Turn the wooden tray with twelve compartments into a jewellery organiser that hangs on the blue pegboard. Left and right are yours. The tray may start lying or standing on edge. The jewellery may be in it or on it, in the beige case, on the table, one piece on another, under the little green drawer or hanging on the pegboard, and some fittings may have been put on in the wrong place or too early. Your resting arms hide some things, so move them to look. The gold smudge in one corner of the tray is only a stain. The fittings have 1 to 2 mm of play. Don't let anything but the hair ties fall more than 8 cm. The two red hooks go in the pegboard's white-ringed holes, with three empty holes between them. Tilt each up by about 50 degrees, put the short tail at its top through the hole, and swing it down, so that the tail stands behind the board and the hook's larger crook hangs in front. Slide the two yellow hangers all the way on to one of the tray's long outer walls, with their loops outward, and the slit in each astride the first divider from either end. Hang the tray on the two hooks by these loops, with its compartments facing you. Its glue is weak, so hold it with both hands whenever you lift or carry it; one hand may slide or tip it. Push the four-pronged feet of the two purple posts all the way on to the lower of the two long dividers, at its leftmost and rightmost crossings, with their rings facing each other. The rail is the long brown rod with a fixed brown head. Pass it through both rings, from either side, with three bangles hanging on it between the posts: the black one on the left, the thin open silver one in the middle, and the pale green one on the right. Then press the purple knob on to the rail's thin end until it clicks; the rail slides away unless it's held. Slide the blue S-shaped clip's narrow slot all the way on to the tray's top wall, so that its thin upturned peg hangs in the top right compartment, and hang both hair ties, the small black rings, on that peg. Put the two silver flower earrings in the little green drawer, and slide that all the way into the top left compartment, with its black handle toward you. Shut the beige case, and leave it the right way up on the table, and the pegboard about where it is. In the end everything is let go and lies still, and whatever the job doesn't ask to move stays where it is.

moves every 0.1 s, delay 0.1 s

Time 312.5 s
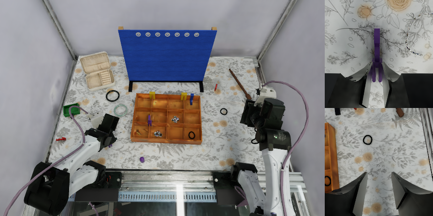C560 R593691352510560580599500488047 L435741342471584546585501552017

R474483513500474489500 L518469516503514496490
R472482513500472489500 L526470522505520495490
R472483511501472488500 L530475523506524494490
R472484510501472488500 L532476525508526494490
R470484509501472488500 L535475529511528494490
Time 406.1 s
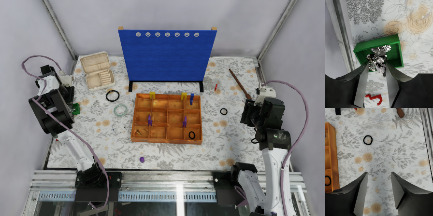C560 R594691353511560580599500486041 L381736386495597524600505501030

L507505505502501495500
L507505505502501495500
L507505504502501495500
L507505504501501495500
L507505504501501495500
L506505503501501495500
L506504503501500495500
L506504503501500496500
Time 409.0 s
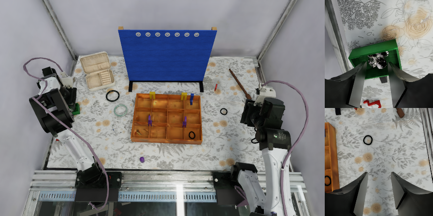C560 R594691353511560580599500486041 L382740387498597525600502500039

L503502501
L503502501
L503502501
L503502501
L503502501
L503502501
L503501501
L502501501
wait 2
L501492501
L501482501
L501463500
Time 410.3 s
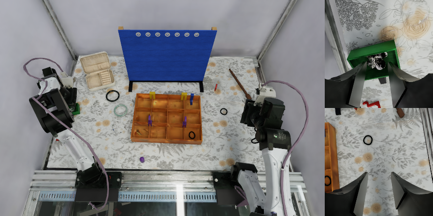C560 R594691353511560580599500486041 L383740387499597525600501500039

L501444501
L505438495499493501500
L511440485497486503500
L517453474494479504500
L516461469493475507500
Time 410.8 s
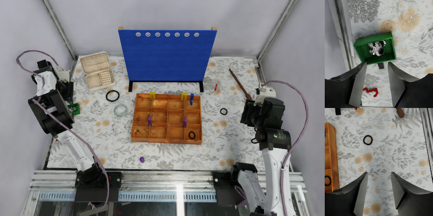C560 R594691353511560580599500486041 L383726385497597522600501509039

L517469471494473509500
L517478469494472510500
L515483468495471511500
L512485470496471513500
L509486471498471514500
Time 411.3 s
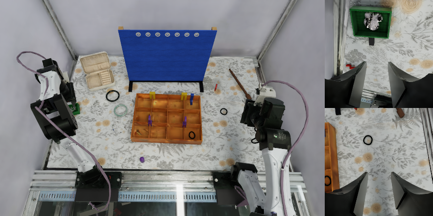C560 R594691353511560580599500486041 L390722376485598513592509537039

L508486473500472515500
L505487474502472516500
L504487476504472517500
L501488478506472519500
L500489480507472520500
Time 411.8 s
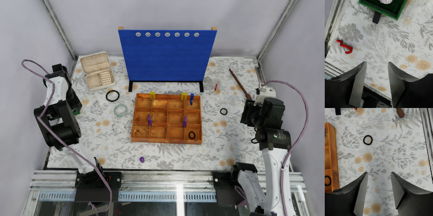C560 R594691353511560580599500486041 L395722366470595503575521562039

L498490480509473520500
L496490481510474521500
L494491481511474521500
L493490482512475522500
L491491483514475523500
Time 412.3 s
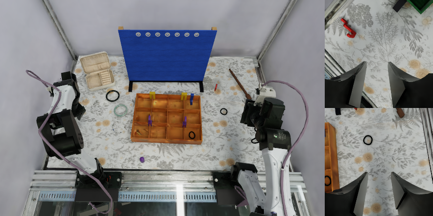C560 R594691353511560580599500486041 L398723358454589499551527582039

L490492483514476523500
L488492484516477523500
L486493485517478523500
L485494485518479524500
L484494486518479524500
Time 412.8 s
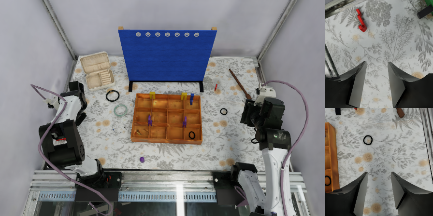C560 R594691353511560580599500486041 L397726350439580497524522594039

L482495487519481524500
L481496489518483523500
L482494492516486520500
L482492497513490517500
L483492500510493515500
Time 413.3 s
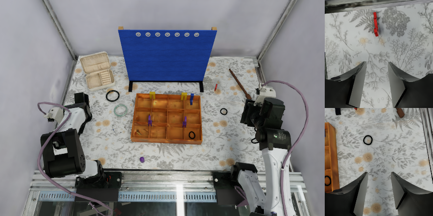C560 R594691353511560580599500486041 L395730344428569496504509599039

L484493499508495513500
L485493498506495512500
L485493498505495511500
L485493498505495511500
L486492496504496510500
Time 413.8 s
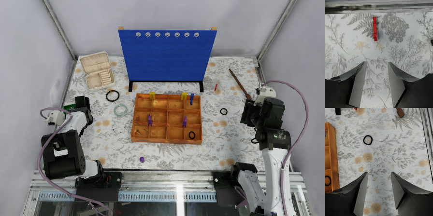C560 R594691353511560580599500486041 L393732344425566499501503600039

L487491496503496510500
L488489497502496509500
L489487498502497509500
L490487497501497508500
L490488496501497508500
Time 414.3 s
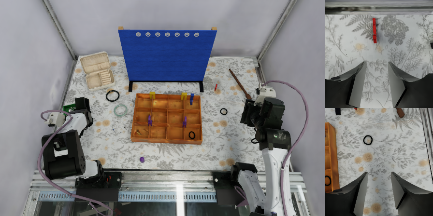C560 R594691353511560580599500486041 L392733344424565499500501600039

L490488496500497508500
L490488496500497508500
L490488495500497508500
L490488495500497508500
L490488495500497508500
L490488495500497508500
L490488495500497508500
L491489496500497507500
L494491497500498506500
L496495497499498504500
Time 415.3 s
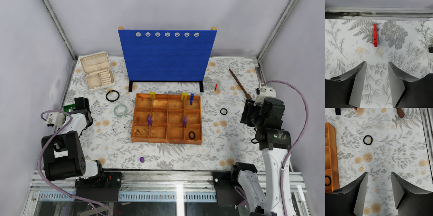C560 R594691353511560580599500486041 L390731344421561498498500600039

L498496498
L498497498
L499498498
L499498498
L499498498
L499498498
L499498498
L499498498
L500498498
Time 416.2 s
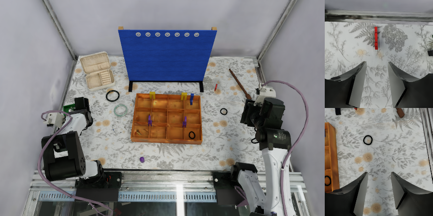C560 R594691353511560580599500486041 L390730344420560498497500600039

hold
hold
hold
hold
L500499502
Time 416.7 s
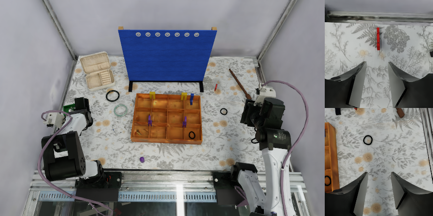C560 R594691353511560580599500486041 L390730343420559497496501600039

L496504502
L493508502501499500500
L493510502
L492513501
L494514501499500500500
L494514500
L495513501
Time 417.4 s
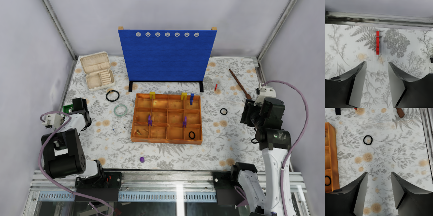C560 R594691353511560580599500486041 L387732343419559495493500600039

L495513500
L495513500500501499500
L495512500
L497510500
L500509501
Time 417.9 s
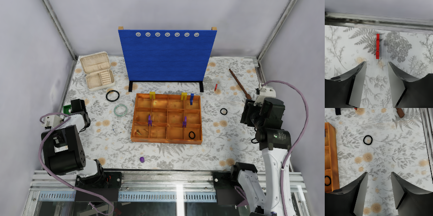C560 R594691353511560580599500486041 L385734343419558494492499600039

L501508501
L502508500
L502508500498502498500
L502508499498502498500
L502508499498502498500
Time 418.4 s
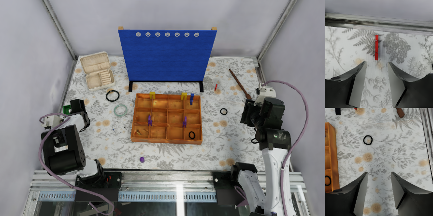C560 R594691353511560580599500486041 L384734343419558494492498600039

L502508499
L502508500
L502508499
L502508499
L502507500
L502507500
L502507500
L502507500
L502507500
L502507499
L502505500
L502503501
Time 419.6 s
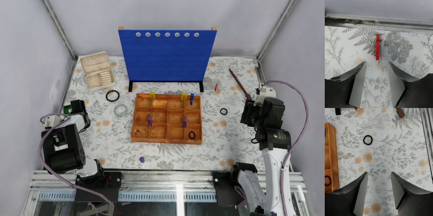C560 R594691353511560580599500486041 L385736343419558494493500600039

L501502502
L501502501
L502502501
L502502501
L502503501
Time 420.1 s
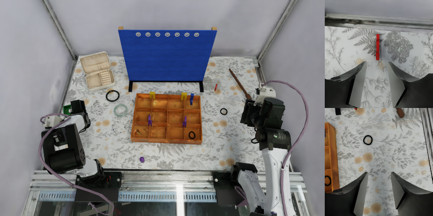C560 R594691353511560580599500486041 L385736343419558494493500600039

L502503501
L498507501
L495510500
L494511500
L495511502
L496509505
L495509505
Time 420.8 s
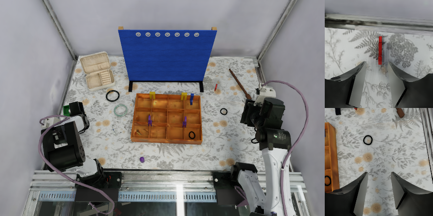C560 R594691353511560580599500486041 L382739342419558493493501600039

L497507504
L497506503
L497507504
L498506503
L499505503
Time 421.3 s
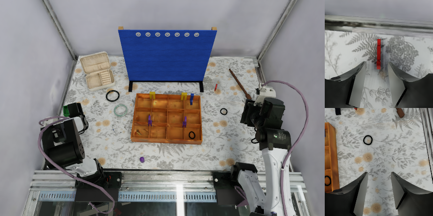C560 R594691353511560580599500486041 L381741342419558493493501600039

L501503503
L501502504
L501502503
L501502502
L501502502
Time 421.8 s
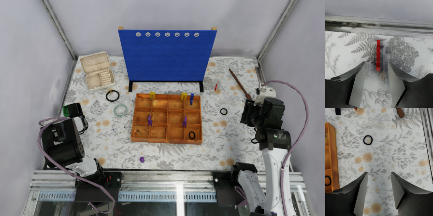C560 R594691353511560580599500486041 L380741342419558494493501600039

L501502502
L502502502
L502502502
L501502502
L501502502
L501502502
L501502501
L501502501
L501502501
L501501501
L501501501
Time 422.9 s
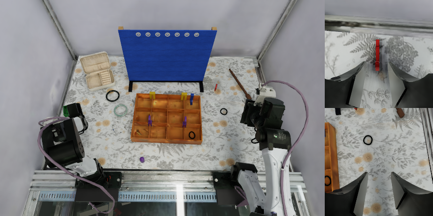C560 R594691353511560580599500486041 L380741343419559494493500600039

hold
hold
L501501501501500500462
L501501501501500500462
L501501500500500500476
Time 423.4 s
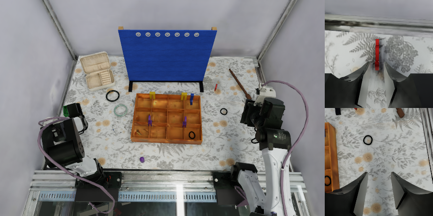C560 R594691353511560580599500486041 L381741343419559495494500600005

hold
L501501500500500500495
L501501500500500500495
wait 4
L500492500
L500483500
L503469513500504500495
L506455527501509500495
L511446546504515501495
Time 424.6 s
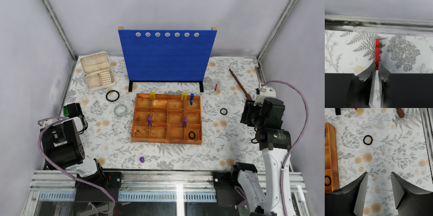C560 R594691353511560580599500486041 L381737344420559495495501600006

L518446555503520501495
L526451554501523501495
L529454553499523501495
L533455552500524501495
L536455552500524502495
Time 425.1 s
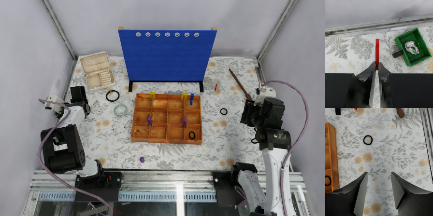C560 R594691353511560580599500486041 L389720365421557520521496598006

L536461545500522502495
L534466538499520502495
L531470533499518501495
L532471530500518502495
L534469531501518502495
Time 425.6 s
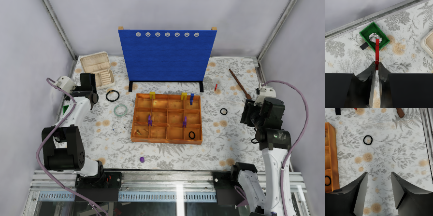C560 R594691353511560580599500486041 L401709380427556539544496590006

L536468531502518502495
L537467531502518502495
L538467530503517502495
L538468527502517502495
L540467526503517502495
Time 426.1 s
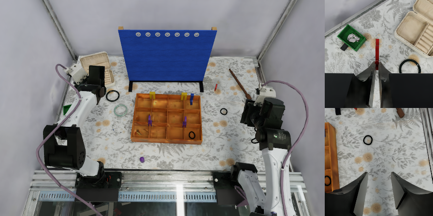C560 R594691353511560580599500486041 L414701390435553554562496578006

L540466524503517502495
L542466523503517502495
L543466521503518502495
L544466520503518502495
L543466518504517502495
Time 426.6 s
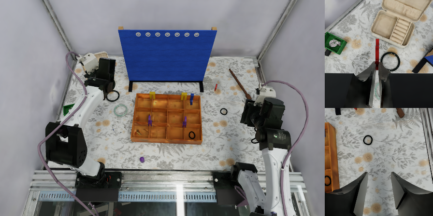C560 R594691353511560580599500486041 L429693398446551567576496564006

L544465517504517502495
L545465516504517502495
L546465515504517502495
L547464513505517502495
L547464510505517502495
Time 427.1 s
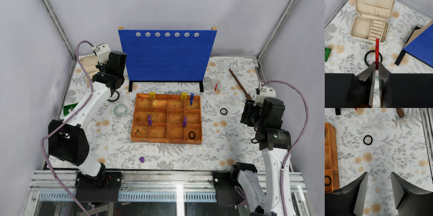C560 R594691353511560580599500486041 L444684404458547578587497549006

L546464509505517502495
L547463508505517502495
L547463507506517502495
L547463506506517502495
L548463504506517502495
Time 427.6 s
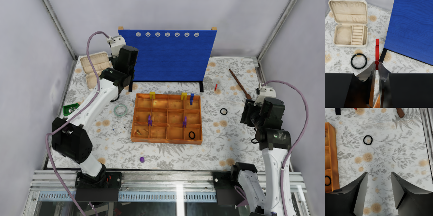C560 R594691353511560580599500486041 L460675406473543586595499531006

L548461504507517501495
L548461503507517501495
L547462504507517501495
L543464505506515501495
L538467505506514501495
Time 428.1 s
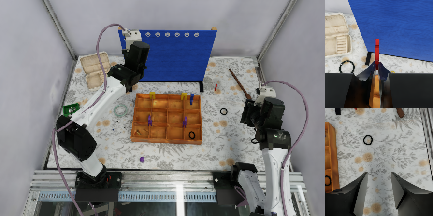C560 R594691353511560580599500486041 L476666409488538592599500513006

L533470503505512501495
L525475501505510500495
L519476504505508499495
L514479507504506499495
L513479510504505498495
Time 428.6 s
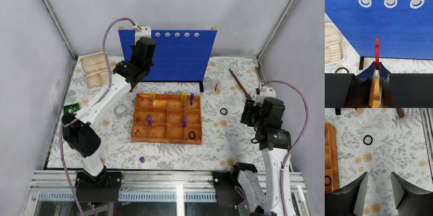C560 R594691353511560580599500486041 L483663410495537593600502505006

L511479510504504498495
L508481509504504498495
L507481508504504498495
L507480508504504498495
L506479507505503498495
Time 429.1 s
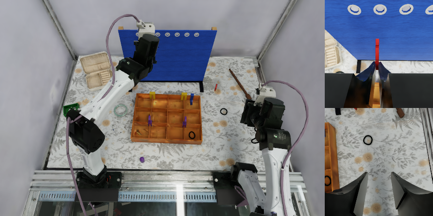C560 R594691353511560580599500486041 L487663414498536593600503501006

L504480505505502497495
L502481503504502497495
L502480502504502497495
L502480502504502497495
L502481502504502497495
L502481502504502497495
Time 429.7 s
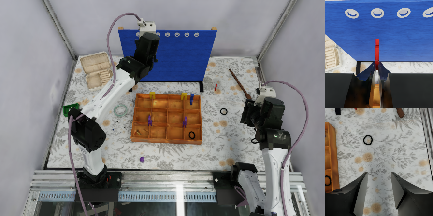C560 R594691353511560580599500486041 L487662415498536593600503501006

L502481502504501497495
L501481502504501498495
L501481502504501498495
L502482501504502497495
L502481501504502497495
L502481501504502497495
L502481501505502497495
L501481501505501497495
L501481501505501497495
L502481501504501497495
L502482501504502497495
L502481501504502497495
L502481501504502497495
L502481501505502497495
L502481501505501497495
L501481501505501497495
L501481501505501497495
L502481501504502497495
L502481501504502497495
L502481501505502497495
L502481501505502497495
L502481501505501497495
L502482501504501497495
L502481501504502497495
L502481501504502497495
L502481501504502497495
L502481501505501497495
L502481501505501497495
L501481501505501497495
L502481501504502497495
L502481501504502497495
L502481501504502497495
L502481501505501497495
L502481501505501497495
L501482501504501497495
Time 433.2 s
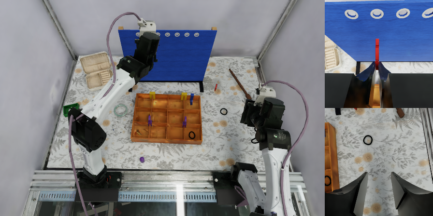C560 R594691353511560580599500486041 L487662415498536593600503501006

L501483501504501497495
L502483501504501497495
L501484501504501498495
L501484501504501498495
L501484501504501498495
L501484501504501497495
L501484501504501497495
L501485501504501498495
